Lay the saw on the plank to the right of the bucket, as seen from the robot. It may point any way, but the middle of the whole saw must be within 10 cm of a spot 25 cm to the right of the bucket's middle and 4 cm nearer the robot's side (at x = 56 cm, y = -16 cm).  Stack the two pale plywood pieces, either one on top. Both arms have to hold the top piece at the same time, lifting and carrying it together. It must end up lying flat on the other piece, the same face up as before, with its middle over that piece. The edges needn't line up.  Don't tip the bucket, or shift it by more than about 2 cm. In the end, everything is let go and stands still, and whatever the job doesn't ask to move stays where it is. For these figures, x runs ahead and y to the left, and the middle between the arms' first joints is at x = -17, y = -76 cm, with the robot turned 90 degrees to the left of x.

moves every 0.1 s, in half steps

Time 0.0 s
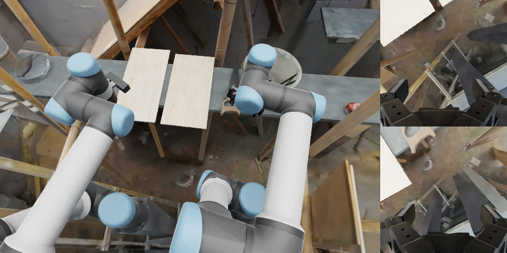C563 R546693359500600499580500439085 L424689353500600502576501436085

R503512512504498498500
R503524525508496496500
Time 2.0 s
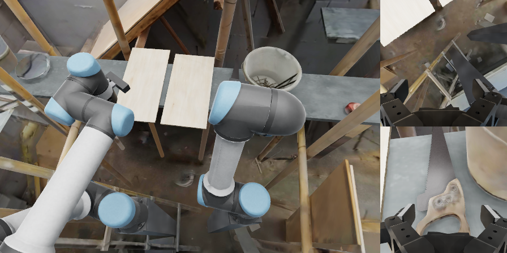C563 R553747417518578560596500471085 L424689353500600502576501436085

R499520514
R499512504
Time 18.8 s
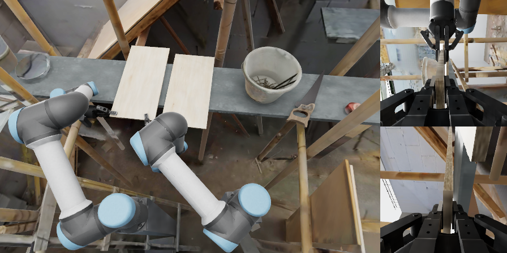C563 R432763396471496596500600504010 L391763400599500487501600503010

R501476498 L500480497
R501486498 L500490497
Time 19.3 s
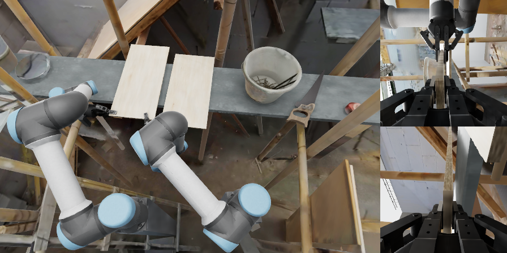C563 R432760396471496596501600504010 L391760400599499487501600504010

R500496500
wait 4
R511492493 L511492496
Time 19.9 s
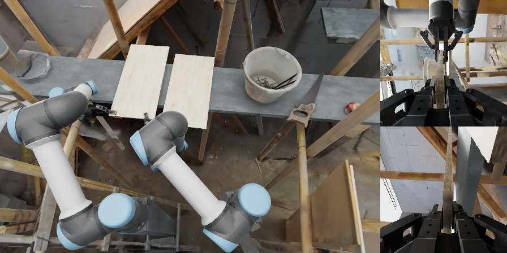C563 R433760396471496596501600504010 L391760400599499487501600505010

R523484487503502500491 L523484490500502500490
R546474477503504500491 L546474483500504500490
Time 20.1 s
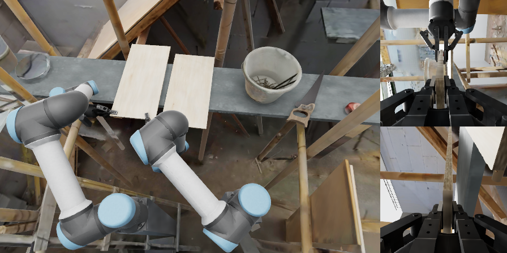C563 R435758394472496596501600505010 L394759399599499486501600504010

R561470471502506501491 L562470480
R586472458499506502491 L587472469502506501490
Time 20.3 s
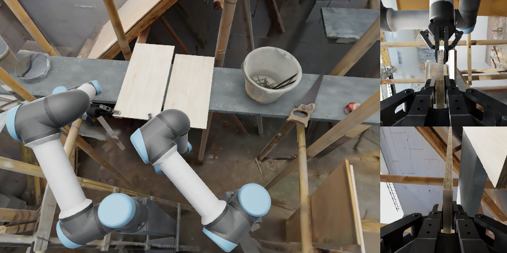C563 R441755391474495596501600505010 L400756396599499485501600504010

R601478452500508500491 L602478463502508501490
R613488446500508500491 L616488459500510500490
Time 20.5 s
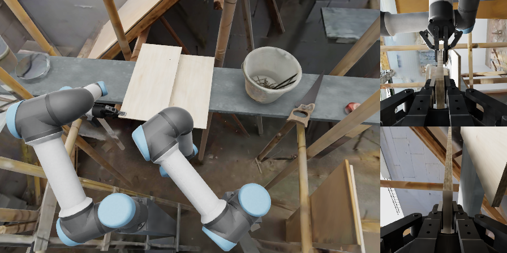C563 R450753387476495597501600505010 L409754393598500482501600505010

R614496445500510500491 L616496459500508500490
R612502445499508502491 L613500459500508500490
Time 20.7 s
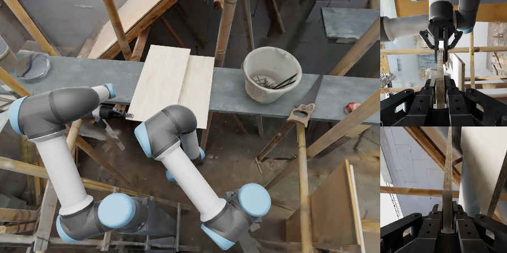C563 R461753382479495598501600505010 L420754389598500480501600505010

R608504447500508500491 L610500459500508500490
R590510456500506500491 L591508467499508502490
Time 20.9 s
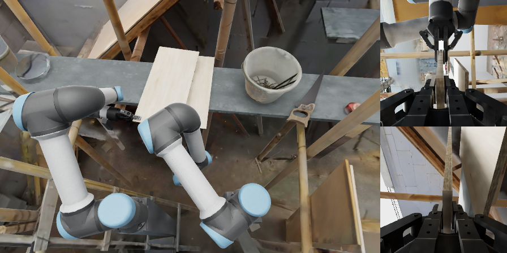C563 R470753377481495598501600505010 L429754385597500477501600505010

R574518464500506500491 L577518474
R547532476 L549530483
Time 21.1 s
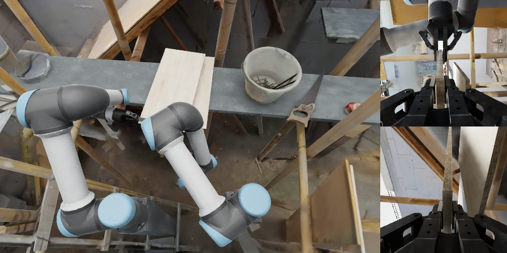C563 R476754375483495598501600505010 L435755383597500476501600505010

R532538485 L534534489498502499490
R515542491 L517540495
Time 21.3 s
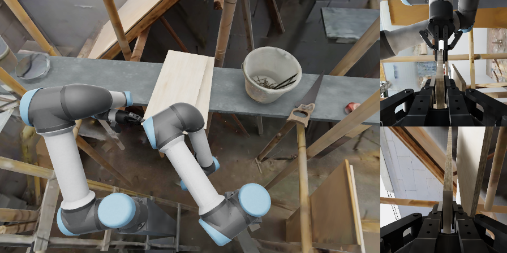C563 R478757374483495598501600505010 L438757382597500476501600505010

R508544496499502502491 L510544497
R502542497 L503542500
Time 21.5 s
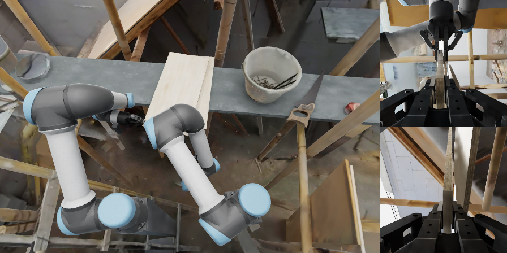C563 R479761373484495599501600505010 L439762382597500475501600505010

R501538498 L503538500
R501526498498500499533 L502526501499500502533
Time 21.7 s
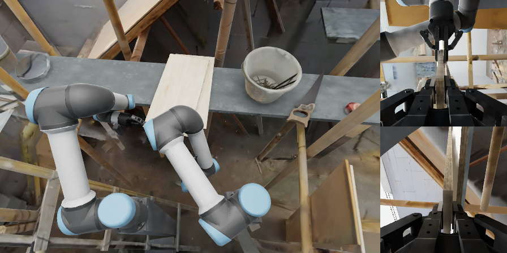C563 R479764373484496599501600505010 L439764382597500475501600505010

R500516500497500500533 L502516501499500502533
R500508500497500500533 L502508501497500500533
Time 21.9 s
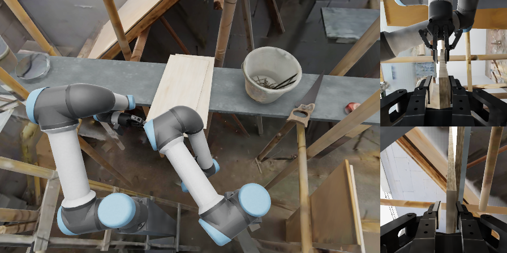C563 R479765373484496599501600504025 L439765382597501475501600505029

R500506500499500502523 L501506498498500499520
R501504498500500500511 L501506498498500499508
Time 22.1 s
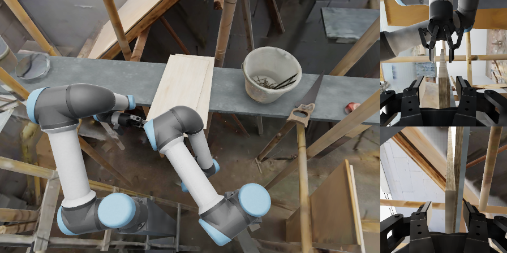C563 R479765373484496599501600504042 L439765382597500475501600504042

L501506498
hold
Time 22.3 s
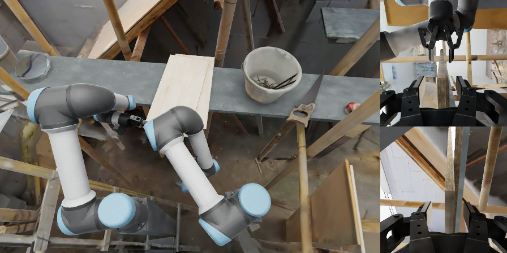C563 R479765373484496599501600504043 L439765382597500475501600504042

hold
hold
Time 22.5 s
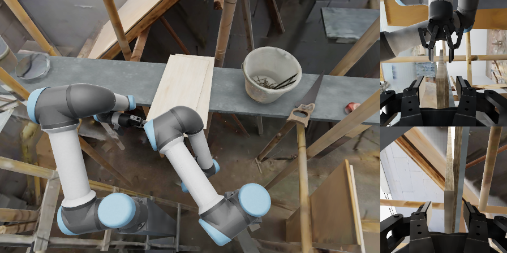C563 R479765373484497599501600504043 L439766382597500475501600504042

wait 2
R494500485500494500500 L483500502
R489500469500488500500 L465500503
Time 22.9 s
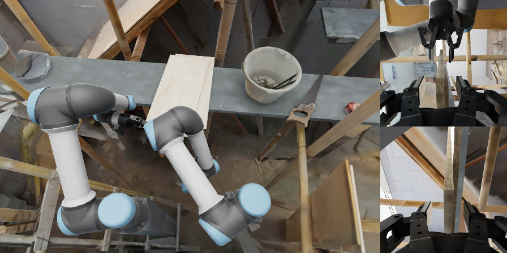C563 R479765372482496598501600504043 L437766382597500475501600504042

R481496440500480500500 L435498505
R478492424500476500500 L418496504
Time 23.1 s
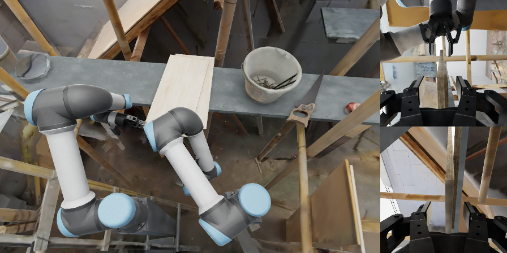C563 R477765366476496597500600504043 L432766383597500475501600504042

R484462439500482500500 L434464504
R492436465500490500500 L459434501
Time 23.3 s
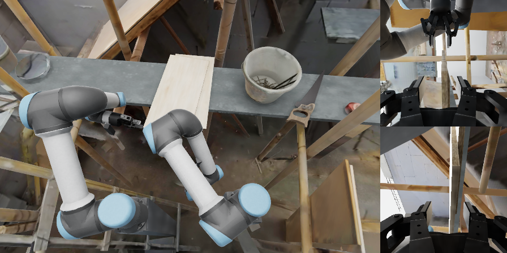C563 R476762361471496596500600504043 L426763383597500475501600504042

R499430489 L486426499
R498444493 L488440499
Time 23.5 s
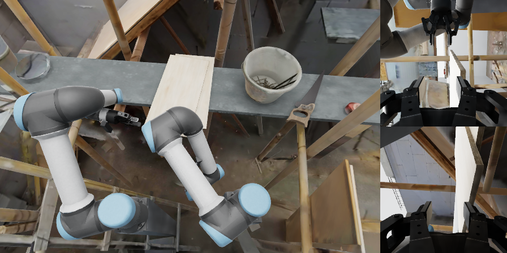C563 R476756360470496595500600504043 L425757383597500475501600503042

R498470496 L494468501
R498484499 L494484501
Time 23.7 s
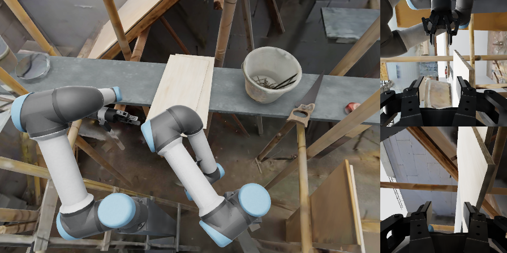C563 R475753360470496595500600504043 L425754383597500475501600504042

L497496500
L497496498
